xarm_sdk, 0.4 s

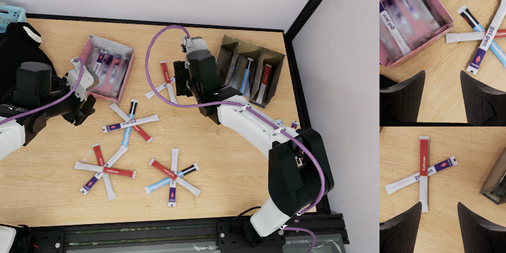R 449 -128 120, 78 15 -60, 21 -98 3, 49. L 368 161 112, 55 -56 -62, -76 -65 -8, 48. Camera 2 0 853, 37 -16 -92, -6 -99 15
right.set_servo_cartesian([448.8, -128.2, 120.0, 176.8, -52.8, 14.6])
right.set_gripper_position(467)
left.set_servo_cartesian([367.9, 161.2, 111.6, -172.6, -51.6, -55.2])
left.set_gripper_position(461)

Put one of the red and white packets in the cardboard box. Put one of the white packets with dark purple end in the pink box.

right.set_servo_cartesian([445.0, -93.4, 71.7, 179.6, -33.6, 12.7])
right.set_gripper_position(463)
left.set_servo_cartesian([332.2, 96.2, 70.8, -181.5, -41.6, -75.4])
left.set_gripper_position(453)
